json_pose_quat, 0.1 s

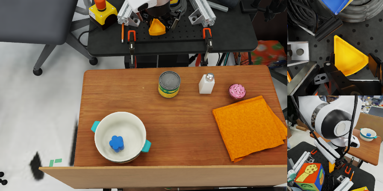R 257 -25 20, -22 7 -97, 32 95 0, 58. Camera 853 -56 645, -46 -2 -89, -2 100 -2
{"arm": {"position": [0.257, -0.025, 0.020], "rotation": [0.116, -0.161, -0.980, -0.018], "gripper": 0.058}}

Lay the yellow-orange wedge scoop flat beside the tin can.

{"arm": {"position": [0.259, -0.023, 0.016], "rotation": [0.121, -0.156, -0.980, -0.020], "gripper": 0.018}}
